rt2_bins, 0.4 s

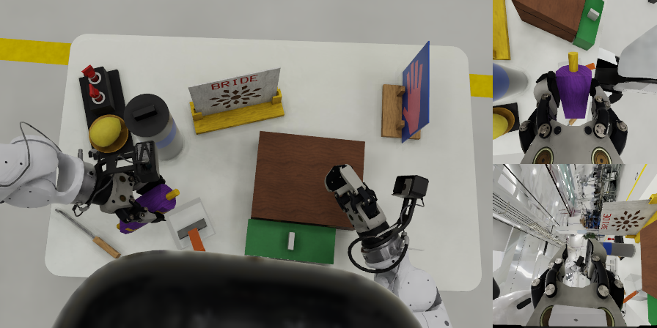R 345 -168 254, 80 55 23, 13 21 -97, 35. L 269 171 185, -5 -72 -69, -92 -23 31, 57. Camera 170 -9 1092, 20 2 -98, 8 -100 0

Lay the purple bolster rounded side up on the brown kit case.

0 115 142 132 95 103 174 182 130 104 152 77 145 149 221
